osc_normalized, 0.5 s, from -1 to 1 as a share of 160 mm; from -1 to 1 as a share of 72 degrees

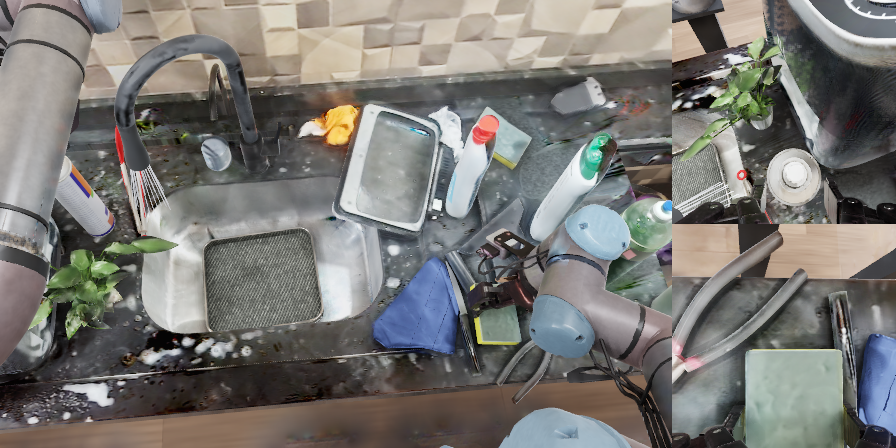R 366 -316 40, -3 20 -98, 6 98 20, 77. L 638 401 256, -36 12 -93, 33 94 0, 50. Camera 96 -10 1003, 43 -4 -90, -9 -100 0

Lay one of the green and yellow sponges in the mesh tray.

[0.014, 0.029, 0.108, 0.001, 0.002, -0.001, 0.47, 0.000, 0.000, 0.000, 0.000, 0.000, 0.000, -0.15]
